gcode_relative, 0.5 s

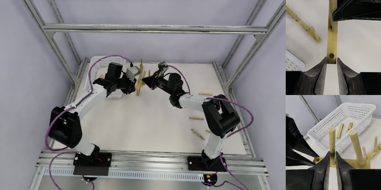R 402 40 231, 58 82 3, 76 -53 -38, 8. L 363 103 193, 51 -61 -61, -76 -65 1, 17. Camera -181 15 928, 56 3 -83, 4 -100 -1

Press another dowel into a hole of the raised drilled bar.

T1 G91 G1 X0.3 Y0.0 Z-1.7 A-0.6 B0.2 C-0.1 S0.0
T2 G91 G1 X-0.5 Y0.3 Z-0.3 A0.1 B0.1 C0.0 S0.0
